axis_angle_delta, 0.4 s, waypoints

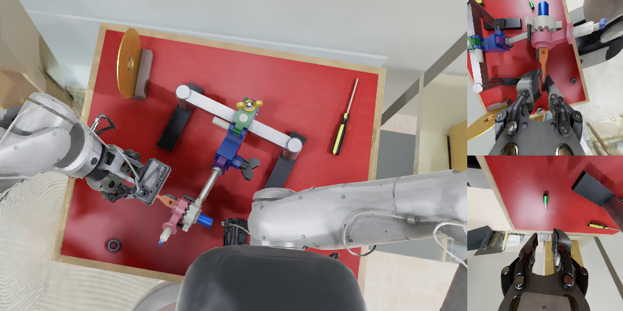R 242 -88 114, 3 -23 -97, 99 11 0, 29. L 280 200 173, -17 -54 -82, -94 34 -3, 7. Camera 179 26 1255, 16 2 -99, 13 -99 0

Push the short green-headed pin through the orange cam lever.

right position: -0.3 2.6 -7.8; rotation: 0.98 0.11 0.15 7.5; gripper: 3.0
left position: 0.0 0.0 0.0; rotation: -0.75 0.66 -0.05 0.1; gripper: 0.0
